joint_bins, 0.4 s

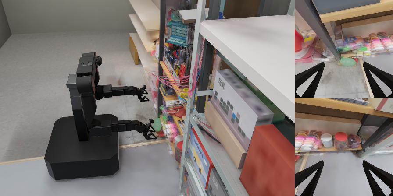R joints -6 8 -1 -85 1 0 35, 605 -279 -61, 83 -11 -55, -3 -99 16, 99. L joints 5 -7 0 85 1 0 -33, 605 261 -62, 84 7 -54, 1 -99 -12, 99. Torso joints 220. Base. Camera 387 -1801 1341, 9 82 -56, 99 -10 0

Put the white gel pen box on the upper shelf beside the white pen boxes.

128 128 128 128 128 128 128 255 128 128 128 128 128 128 128 253 128 139 136 128
